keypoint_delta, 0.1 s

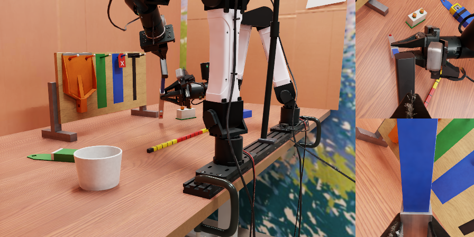R -50 155 1256, -99 11 -5, -11 -69 72, 22. L -46 16 1138, 19 67 71, 98 -21 -6, 0. Camera 277, 0 19 98, 100 0 0

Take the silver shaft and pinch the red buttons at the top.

R500500500497485516502515484 L498514504504503497504504497
